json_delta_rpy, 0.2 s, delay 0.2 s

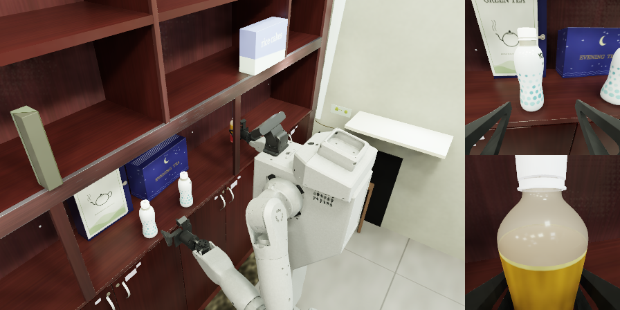R 760 -641 113, 97 -23 -3, -23 -97 -1, 57. L 484 240 103, 100 -7 0, -7 -100 -1, 89. Base. Camera -430 1000 1292, 49 -67 -56, -81 -59 0

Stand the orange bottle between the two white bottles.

{"right": {"position": {"x": -26.0, "y": 18.6, "z": -4.6}, "rotation": {"roll": 0.1, "pitch": 0.6, "yaw": 1.4}, "grip": 0.19}, "left": {"position": {"x": -7.9, "y": 28.6, "z": 1.4}, "rotation": {"roll": 0.2, "pitch": 0.0, "yaw": 0.9}, "grip": 1.00}}
